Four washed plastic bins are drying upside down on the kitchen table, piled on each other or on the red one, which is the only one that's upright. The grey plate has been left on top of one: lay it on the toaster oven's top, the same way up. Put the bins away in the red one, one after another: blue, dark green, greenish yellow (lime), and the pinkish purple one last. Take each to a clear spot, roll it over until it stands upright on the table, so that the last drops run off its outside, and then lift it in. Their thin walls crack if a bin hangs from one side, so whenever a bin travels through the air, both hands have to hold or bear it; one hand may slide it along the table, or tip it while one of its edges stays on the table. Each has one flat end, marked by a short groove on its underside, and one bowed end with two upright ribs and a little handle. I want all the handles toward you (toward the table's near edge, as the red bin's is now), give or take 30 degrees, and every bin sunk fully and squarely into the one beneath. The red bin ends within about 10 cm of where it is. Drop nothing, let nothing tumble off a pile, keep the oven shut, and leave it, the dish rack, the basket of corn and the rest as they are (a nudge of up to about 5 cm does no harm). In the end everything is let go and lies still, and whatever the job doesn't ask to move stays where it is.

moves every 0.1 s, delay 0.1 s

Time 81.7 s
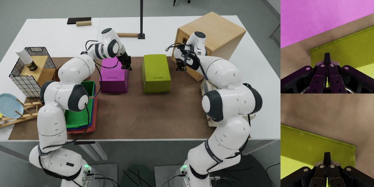C556 R574735466482597513525518405001e593640339 L490736466539592496527493596000e420658356

R489546550498502506500 L544546532487481489499
R487534540499501505500 L536536525489485491499
R489516529501500504500 L530521516493490493499
R491503519501499503500 L526511508495493495499
R493496512502499503500 L523504502496496496499
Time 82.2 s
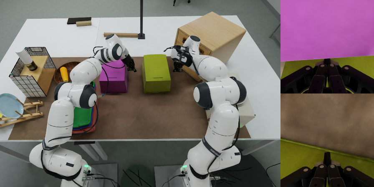C556 R572750477480597511522515404001e591650354 L496748475546589494511501599000e423673367

R493493508501499503500 L521502499496497496499
R494494506501499503500 L520503497496498496499
R494496505501499503500 L519505496496498497499
R495497503 L516506496496498497499
R496499502 L511505497497499498499
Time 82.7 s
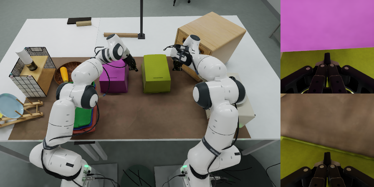C556 R571748479478597513522517404001e591651356 L499748475548587494509502600000e424676368

R498500501 L505502499
hold
L498498500
L498498499
L498499499
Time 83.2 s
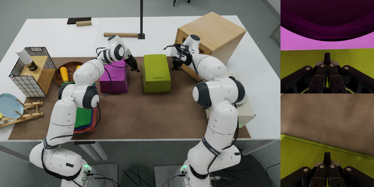C556 R570748479477597512522518404001e591651356 L502749475550586493508504600000e425678369

L497499499
L497499499
L498499499
L498499498
L499499498
L499499498
R493500499499500502500 L507499499501500496499
R485500499499500505500 L515499499501500491499
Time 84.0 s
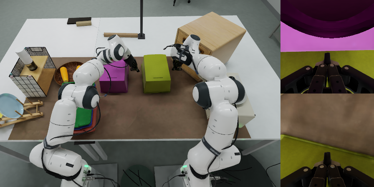C556 R570748479477597512522517404001e591651356 L502749475550586492508504600000e425678369

R481500500500500506500 L519500500501500488499
R481501501500500506500 L519502502502500488499
R485501502500500504500 L515504503503501491499
R489502502 L512505504503501495499
R490501502 L511505504503501497499
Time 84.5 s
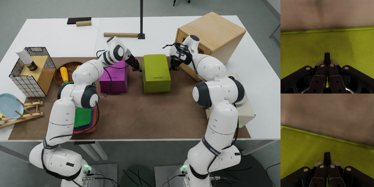C556 R564748479471595511521518404001e591651356 L508748474560580491508505600000e424678369

R489501501500500501500 L512504504503500497499
R474499499500499504500 L525500502504500494499
R459498497499498506500 L538497500504500492499
R456492495499498513500 L538491498504501489499
R450485492499497520500 L542484496504501485499
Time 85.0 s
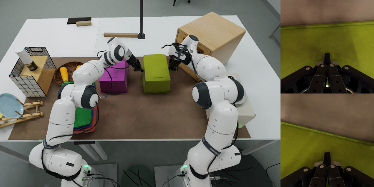C556 R562748478469595511521518404001e591651356 L510747474561579491508505600000e424678369

R448476484500497524500 L540475490505503483499
R447468475502496525500 L537467484506505483499
R443459463504495524500 L532458474508507484499
R441453451506494523500 L528451466511508486499
R437450439510491520500 L524448457515508487499
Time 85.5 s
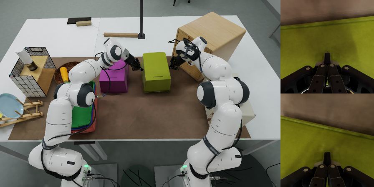C556 R560740477447583515516528405001e596648352 L509740472571570491514499599000e418672367

R435450432513489518500 L521448449518509488499
R433454425517486516500 L517451439521509490499
R430458421520483514500 L514454432524509492499
R429462417523481512500 L512458425528509494499
R428465415526479510500 L511461420530509495499
